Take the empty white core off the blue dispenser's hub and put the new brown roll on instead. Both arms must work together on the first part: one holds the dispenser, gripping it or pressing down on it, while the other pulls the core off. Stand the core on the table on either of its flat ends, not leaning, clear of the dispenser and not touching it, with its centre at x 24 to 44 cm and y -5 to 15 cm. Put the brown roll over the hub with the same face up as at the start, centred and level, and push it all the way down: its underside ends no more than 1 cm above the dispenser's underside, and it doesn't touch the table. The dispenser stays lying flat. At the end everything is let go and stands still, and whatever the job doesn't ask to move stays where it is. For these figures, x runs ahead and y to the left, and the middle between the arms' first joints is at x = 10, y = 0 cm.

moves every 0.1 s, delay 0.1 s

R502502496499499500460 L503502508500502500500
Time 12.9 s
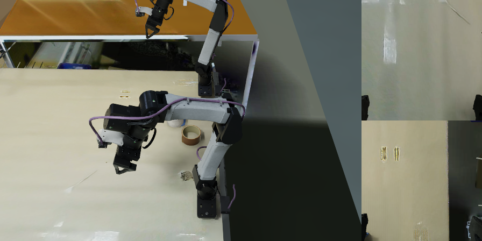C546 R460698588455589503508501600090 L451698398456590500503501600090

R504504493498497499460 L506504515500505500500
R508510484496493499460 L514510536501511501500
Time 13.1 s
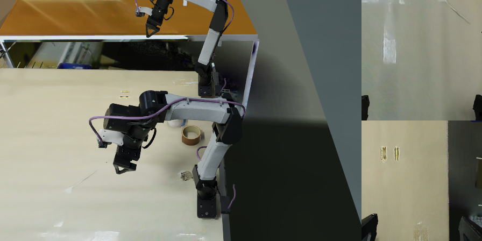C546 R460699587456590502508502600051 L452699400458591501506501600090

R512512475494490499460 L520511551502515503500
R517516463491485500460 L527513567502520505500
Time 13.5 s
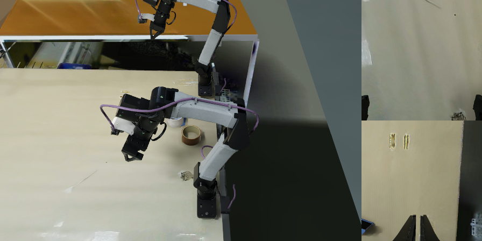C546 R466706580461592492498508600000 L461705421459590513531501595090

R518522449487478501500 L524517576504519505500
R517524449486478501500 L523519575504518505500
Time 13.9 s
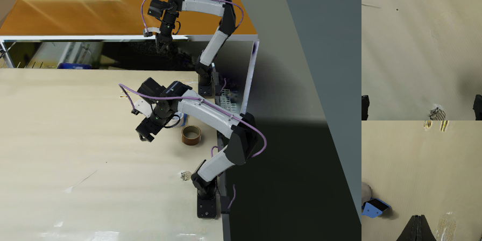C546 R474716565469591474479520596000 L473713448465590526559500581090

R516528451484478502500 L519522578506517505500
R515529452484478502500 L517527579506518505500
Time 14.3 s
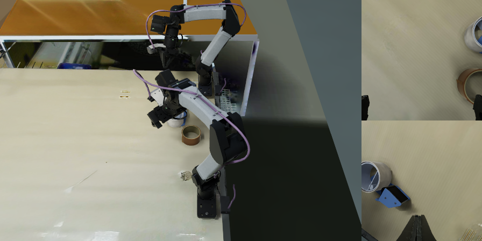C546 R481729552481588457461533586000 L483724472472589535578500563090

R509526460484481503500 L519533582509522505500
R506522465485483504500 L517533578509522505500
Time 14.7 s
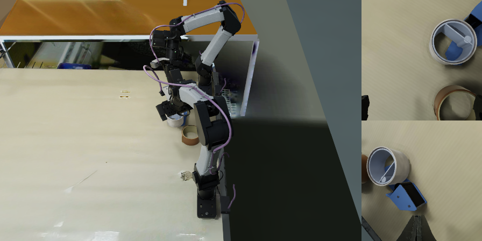C546 R486739543491583445449543574000 L490739494479588542590501544090

R502513477489488503500 L513521555509518503500
R501508481490491503500 L509511541508514503500
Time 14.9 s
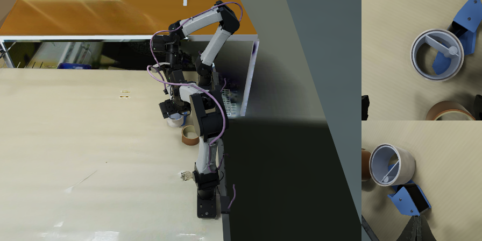C546 R486742541493582443446545571000 L492743500481588544592501538090

R501504484492492503500 L506504532508511502500
R500500488493495503500 L504496523507507502500
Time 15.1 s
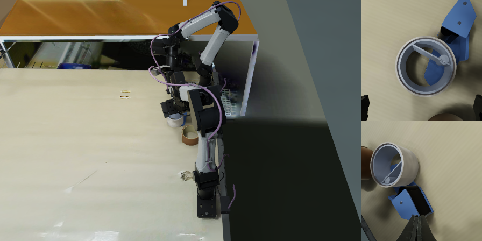C546 R487744539495580441444547568000 L493747504484587546595501532090

R500497491494496502500 L502493517506505501500
R501497493495497501500 L502493513504503501500
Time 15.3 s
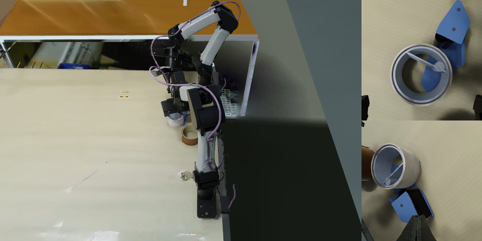C546 R486745538494579439441547566000 L494747507484586549595501530090

R502497493495497500500 L501494510504503501500
R502497494496497500500 L501494510503503501500
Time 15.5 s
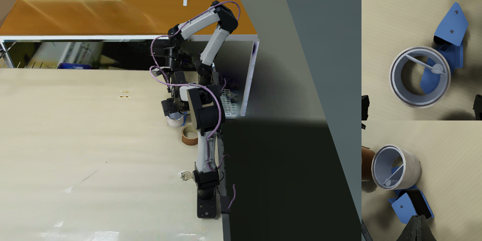C546 R486745538494579439441547566000 L494747507484586549596501529090

R503497494496498500500 L500494510503502501500
R502497495497498500500 L501495508503502500500
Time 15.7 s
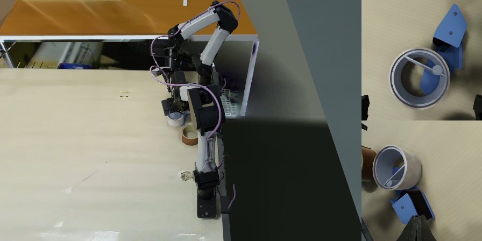C546 R486744537495578438441548565000 L494747508484585550596501529090

R502498496 L501496506
R502498498 L501497503
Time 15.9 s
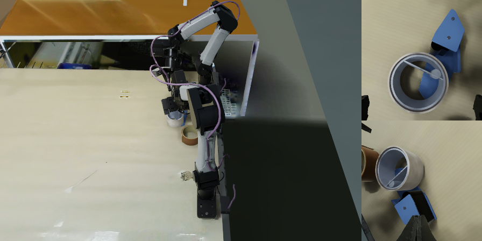C546 R487744537495577437440549564000 L494746509485585551596501528090

R501499499
hold
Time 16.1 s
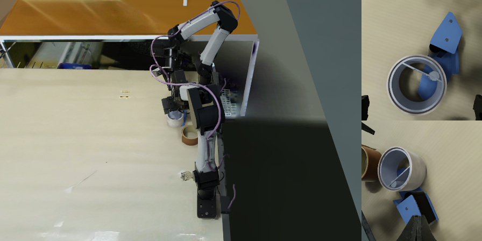C546 R487744536496577436440549563000 L494746509485584552596500527090

hold
hold
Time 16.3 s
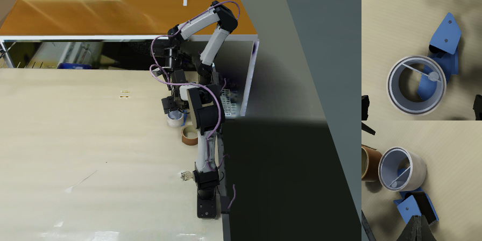C546 R487744536496577436440549563000 L494746509485584552596500527090

hold
R506502497500504500500 L498504499500501500500
R511505495500507500500 L497507498500502500500
R518508491500516500500 L495513496500505500500
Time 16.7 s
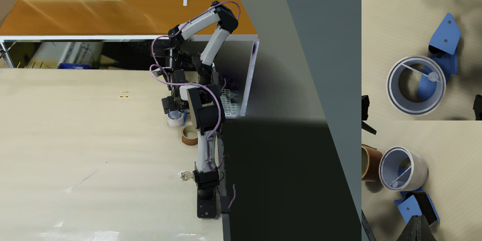C546 R489744535495576435439549562000 L494746510486584553597500526090

R518510490501525500500 L495521494499508500500
R515512490502529499500 L494528491497509500500
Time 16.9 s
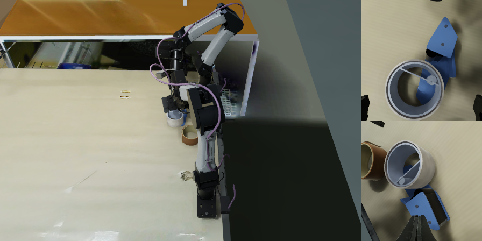C546 R495746532492576435442549565000 L494746511487583555597500523090

R507512492501533499500 L496530490497509500500
R495514497501530498500 L499526493498508500500
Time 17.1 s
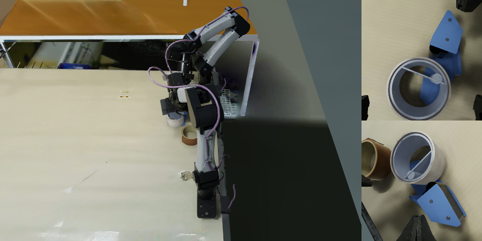C546 R500747530487576436445549568000 L493749510489583554598500520090

R488517502501526499500 L500523494499506500500
R481515504501521500500 L500524496499503499500
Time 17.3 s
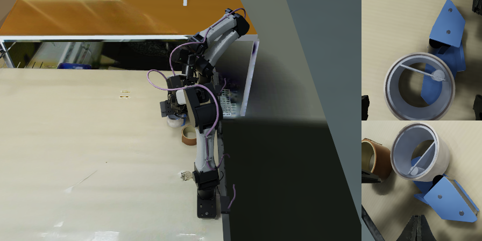C546 R502751529483577438456550575000 L493753510491584554599501515090

R481513503500515503500 L500527495
R483509501499510504500 L499529497
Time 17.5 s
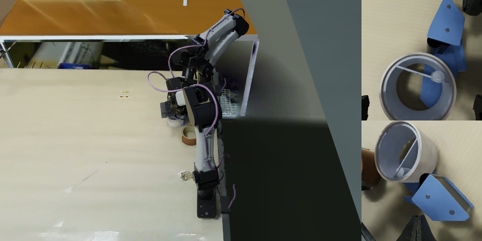C546 R501754530479578440462550578000 L493756510492583555599500514090

R485509500500507504500 L498528499
R487507500500505505500 L497522504
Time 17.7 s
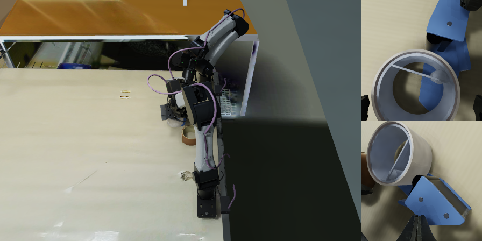C546 R501756530479578441463550579000 L493759511493584554599500513090

R488506501500505505500 L497518506
R490506503499504505500 L498512506
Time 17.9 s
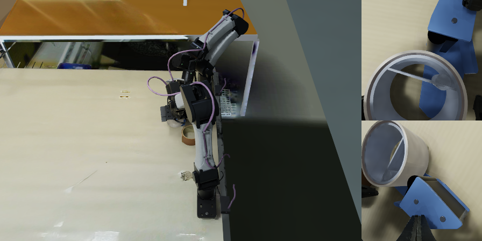C546 R500758530478577441463550579000 L493763511493584553599500513090

R493508505500504504500 L497506508
R494508506501504503500 L498501506
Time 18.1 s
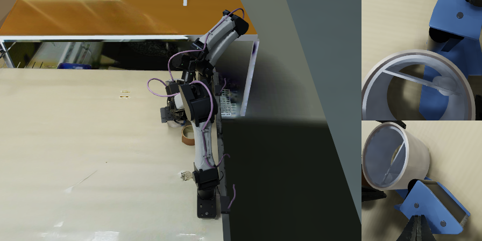C546 R500757530476575439462551577000 L493764512493585553599500513090

R496508506502504501500 L498501503
R496508507503504500500 L499503499
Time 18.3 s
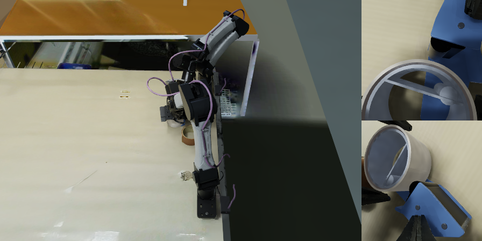C546 R500757529475575438462551577000 L492763514493584554599500513090

R496508507504504500500 L499503498
R496508508504504500500 L499504498
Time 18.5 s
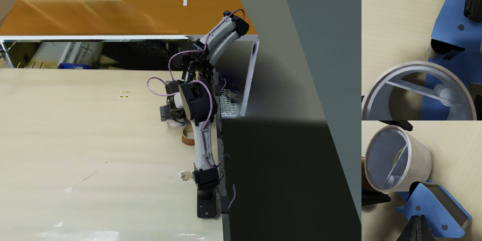C546 R500757529475574438462551577000 L492763514493584554599500513090

R496508508504504500500 L500504498
R497507507504504500500 L500503498
R497507507504503500500 L500502499
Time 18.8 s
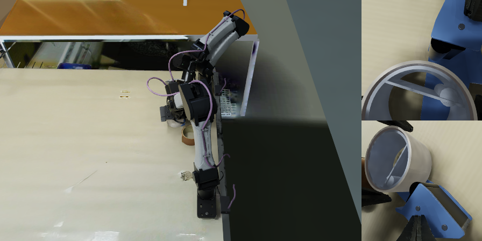C546 R499757529475574438462552577000 L492764514493584554599500513090

R498507507504503500500 L500502499
R498507507504503500500
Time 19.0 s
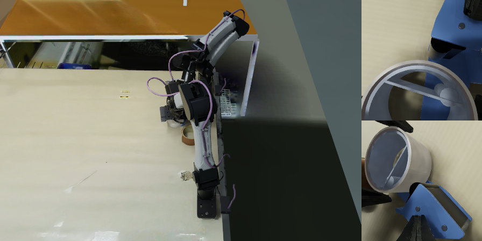C546 R499757529475574438462552577000 L492764513493584554599500513090

R499507507504503499500
R499507507504503499500
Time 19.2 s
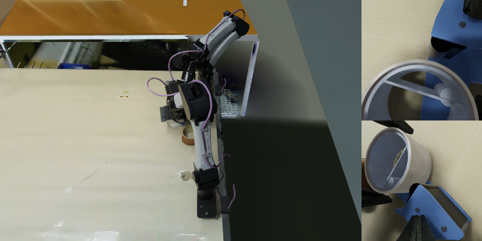C546 R499757529475574438462552577000 L492764513493584553599500513090

R499507507504503499500
R499507507504503499500
R499507507504503499500
R499507507504503499500
R499507507504503499500
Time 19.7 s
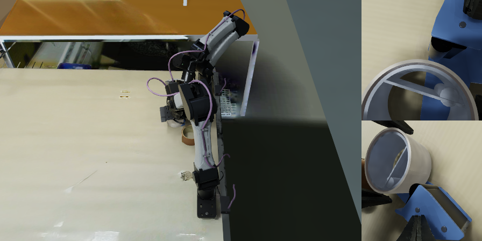C546 R499757529475574437462552577000 L492764513493584553599500514090

R499507507504503499500 L498500498500500500494
R499507507504503499500 L496500498500500500494
R499507507504503499500 L497500498500500500488
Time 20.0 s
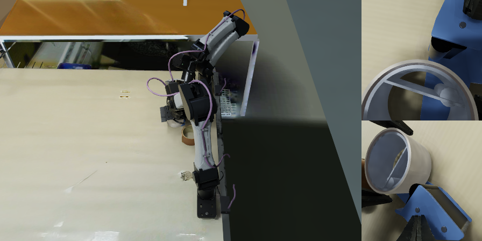C546 R499757529475574437462552577000 L492764513493584553599500514085

R499507507504503499500 L497500498500500500488
R499507507504503499500 L498496498500501500488
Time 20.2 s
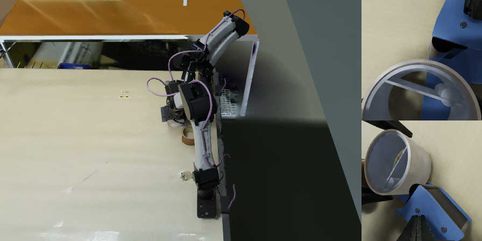C546 R499757529475574437462552577000 L492764513493584553599500514080

R500507507504503499500 L498492498500501500488
R500507507504503499500 L498482498500501500494
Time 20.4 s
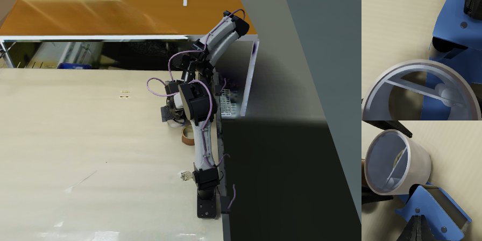C546 R499757529475574437462552577000 L492764513493584553599500514080

R500507507504503499500 L498473498500500500494
R500507507504503499500 L498461498500500501494
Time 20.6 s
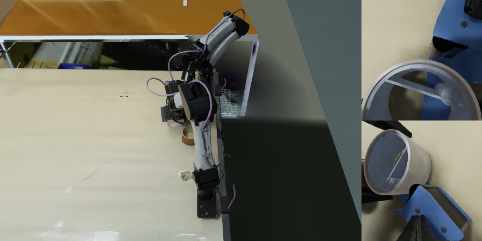C546 R499757529475574437462552577000 L492763513493585552599499514080

R500507507504503499500 L499451499501501501504
R500507507504503499500 L495454487501499501500
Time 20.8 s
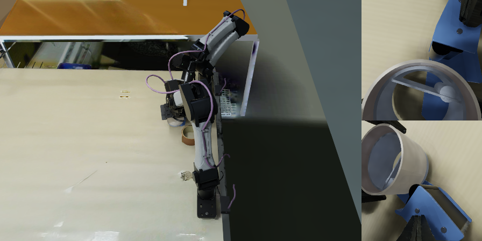C546 R499757529474574437462552577000 L492758514493584553599500514080

R500507507504503499500 L491461475500496501500
R500507507504502499500 L485476455500489500500
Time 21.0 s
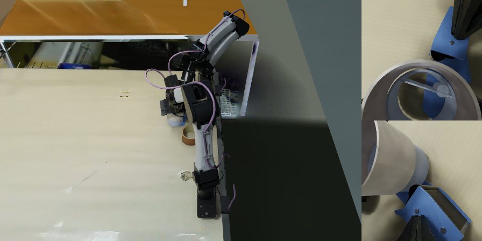C546 R499757529474574438462552577000 L491751512491583554599500516080

R500507507504502499500 L481491439499482500500
R501507507504502499500 L480504430497477499500
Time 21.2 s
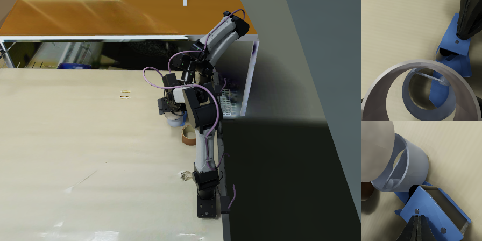C546 R499757529474574438462552577000 L488748507489583555598500520080

R501507507504502499500 L478504434497475500500
R501507507504502499500 L477507442499476501500
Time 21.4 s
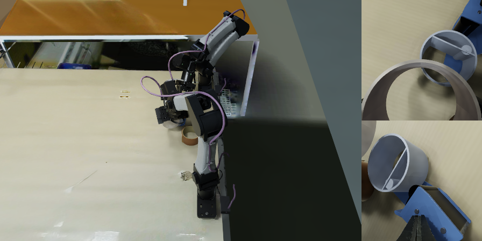C546 R499757529474574438462552577000 L485750494482584551594500534080

R501507507504502499500 L477512444500477501500
R501507507504502499500 L483524458500483501500
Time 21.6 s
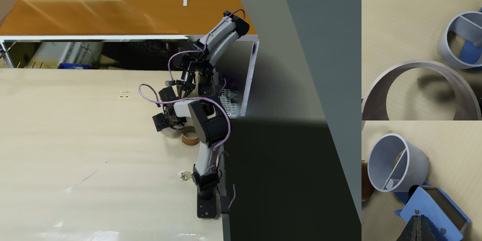C546 R499757529474574438462552577000 L482752484477585547589499545080

R501507507504502499500 L487529474501489502500
R501507507504502499500 L491526491503495503500
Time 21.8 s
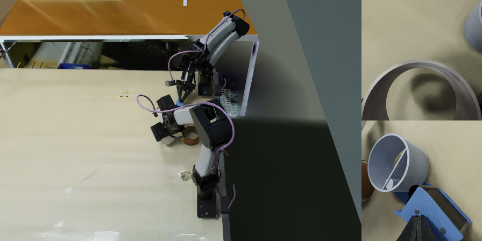C546 R499757529474574438462552577000 L480758478474586544586500551080

R501507507504502499500 L492523499503497503500
R501507507504502499500 L493515502503498503500
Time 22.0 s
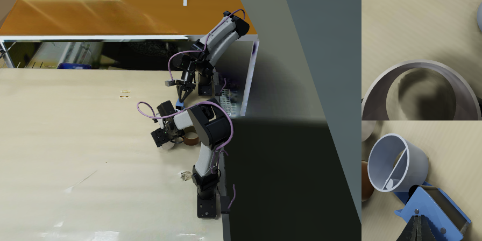C546 R499757529474574438462552577000 L480763477474586543585500552080

R501507507504502499500 L493508503503498503500
R501507507504502499500 L494502502503498503500
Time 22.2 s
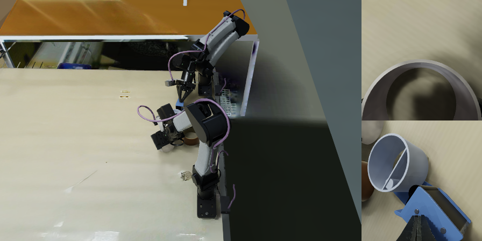C546 R499757529474574438462552577000 L480765478473585545585500552080

R501507507504502499500 L496501499502499502500
R501507507504502499500 L497501497
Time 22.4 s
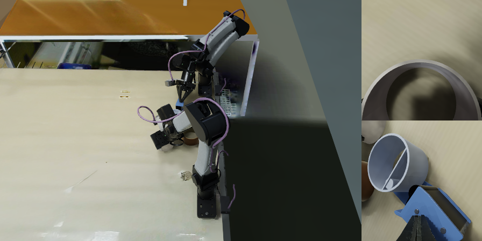C546 R499757529474574438462552577000 L479765478472584546585499553080

R501507507504502499500 L498501497
R501507507504502499500 L498501496
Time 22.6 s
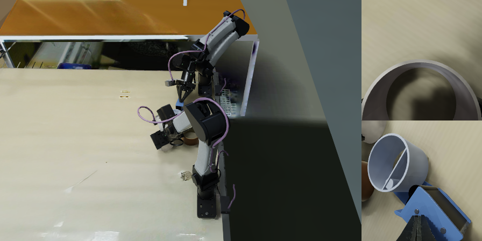C546 R499757529474574438462552577000 L479765479472584546585499553080

R501507507504502499500 L498501495
R501507507504502499500 L499501496
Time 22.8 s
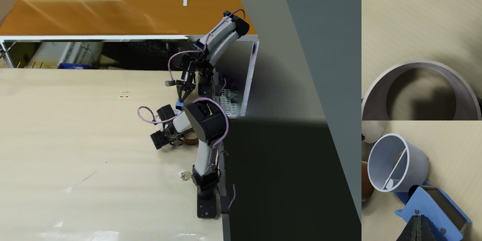C546 R499757529474574438462552577000 L479765478472584547585499553080

R501507507504502499500 L499501496
R501507507504502499500 L500501497
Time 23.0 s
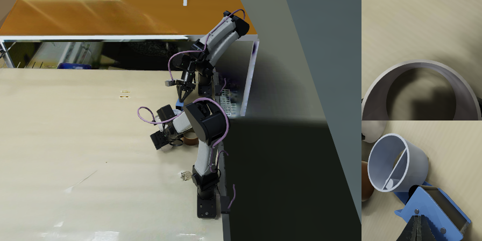C546 R499757529474574438462552577000 L479765478471584547585499553080

R501507507504502499500 L500501497
R501507507504502499500 L500501497
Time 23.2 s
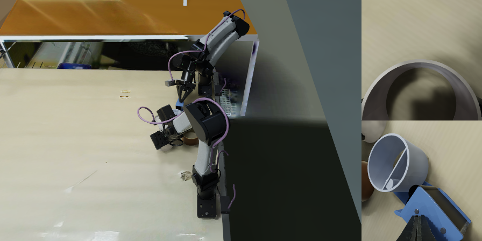C546 R499757529474574438462552577000 L479765478471583547585499553080

R501507507504502499500 L500501497
R501507507504502499500 L501501497
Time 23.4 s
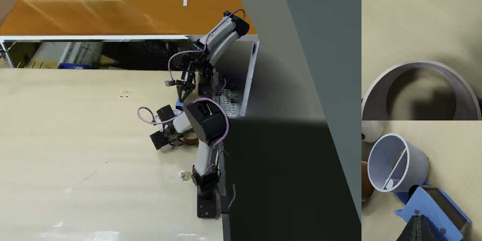C546 R499757529474574438462552577000 L478765478471583547585499553080

R501507507504502499500 L501501498
R501507507504502499500 L501501498
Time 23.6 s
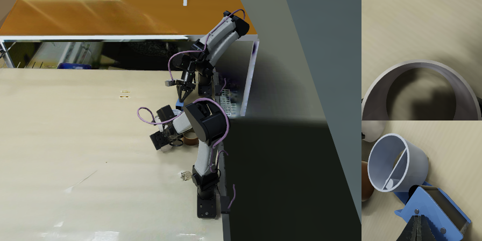C546 R499757529474574438462552577000 L478765478471583547585500553080

R501507507504502499500 L501501499
R501507507504502499500 L501501499
R501507507504502499500 L502501499
R501507507504502499500 L501501499
R501507507504502499500 L501501499
R501507507504502499500
R501507507504502499500
R501507507504502499500 L501500499499500500514
R501507507504502499500 L501500499499500500510
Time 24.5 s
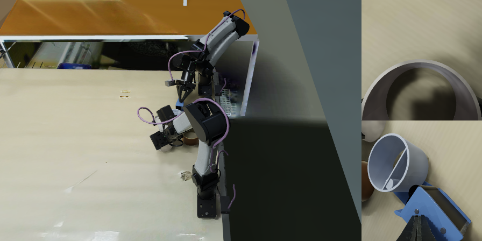C546 R499757529474574438462552577000 L478765477471584546585500553082

R501507507504502499500 L501490500500500500508
R501507507504502499500 L499478505
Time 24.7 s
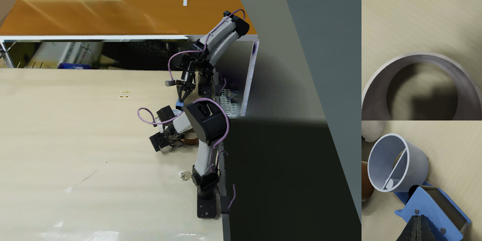C546 R499757529474574438462552577000 L479766476472586543584501554089

R501507507504502499500 L501459508503502501500
R501507507504502499500 L503445511504504502500
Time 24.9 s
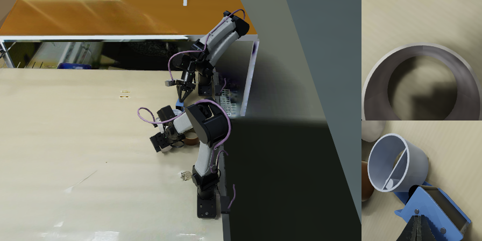C546 R499757529474574438462552577000 L480763475472586543584501554089

R501507507504502499500 L523452513504511501500
R501507507504502499500 L544469510502517500500
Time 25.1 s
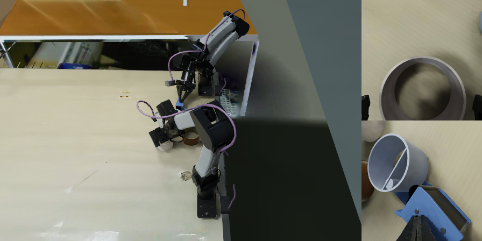C546 R499757529474574438462552577000 L480753477470583546585501552089

R501507507504502499500 L563491508499524499500
R501507507504502499500 L568501507499526498500
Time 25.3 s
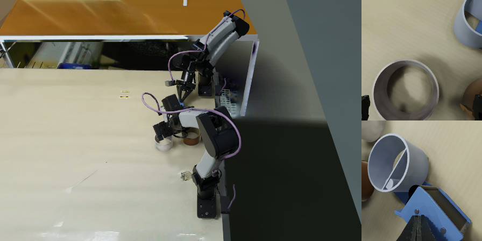C546 R499757529474574438462552577000 L489750479476584549591502541089

R501507507504502499500 L560509505500522498500
R501507507504502499500 L551512507502518499500
